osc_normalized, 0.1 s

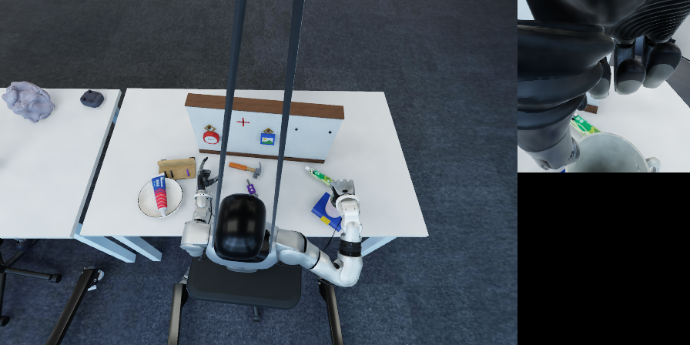R 215 -300 193, 6 26 -96, 99 11 9, 34, tips -39 70 131, -38 117 130, -32 75 77, -47 78 73, -57 81 60. L 345 167 73, 65 -73 20, 72 68 11, 85, tips 4 49 135, 0 152 125, 14 81 76, 29 84 75, 42 84 66. Camera -196 -47 1057, 48 3 -88, 9 -100 2

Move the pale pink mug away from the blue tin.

[-0.023, -0.027, -0.027, -0.050, 0.019, 0.012, 0.24, 0.000, 0.000, 0.000, 0.000, 0.000, 0.000, 0.000, 0.000, 0.000, 0.000, 0.000, 0.000, 0.000, 0.000, 0.000, 0.000, 0.000, 0.000, 0.000, 0.000, 0.000, -1.00, 0.000, 0.000, 0.000, 0.000, 0.000, 0.000, 0.000, 0.000, 0.000, 0.000, 0.000, 0.000, 0.000, 0.000, 0.000]
